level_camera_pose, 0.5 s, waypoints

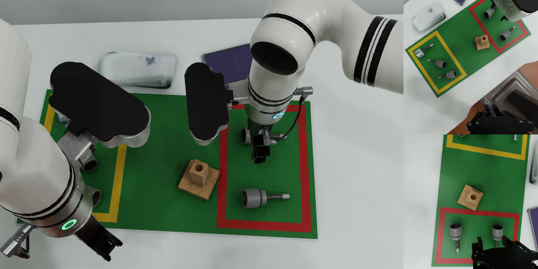R 87 670 303, 2 99 10, -8 -10 99, 47. L -127 539 115, 0 100 0, 82 0 -58, 10. Camera 763, 0 91 42, 100 0 0
R522667326502599510492490599047 L468635279500600500582500442010

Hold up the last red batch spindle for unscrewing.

R522667331500599512495488599047 L468635279500600500561500420000
